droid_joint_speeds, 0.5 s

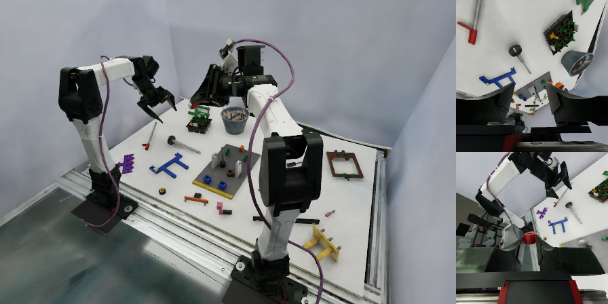R joints 37 88 92 -23 -49 24, 242 49 368, 4 98 -22, 77 -16 -61, 25. L joints 9 96 88 -61 6 -61, 374 318 176, 38 -4 -92, 86 -35 37, 76. Camera -290 -340 692, 68 37 -63, 47 -88 -1

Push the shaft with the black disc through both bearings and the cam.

[0.00, 0.00, 0.00, 0.00, 0.00, 0.00, 1.00, 0.24, 0.43, 0.26, -0.32, 0.26, -0.15, 0.14]
